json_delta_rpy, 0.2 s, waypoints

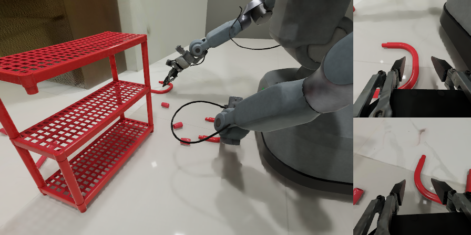R 546 -369 69, 66 11 -74, 18 -98 1, 56. L 154 12 70, -10 -84 -54, -99 11 1, 55. Camera 255 755 554, 16 -83 -54, -98 -18 0

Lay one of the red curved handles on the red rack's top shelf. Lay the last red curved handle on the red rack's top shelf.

{"right": {"position": {"x": 8.9, "y": -4.2, "z": -13.1}, "rotation": {"roll": 0.6, "pitch": -0.1, "yaw": -1.1}}, "left": {"position": {"x": 1.0, "y": -4.8, "z": -18.6}, "rotation": {"roll": 0.4, "pitch": -0.3, "yaw": -0.5}, "grip": 0.56}}
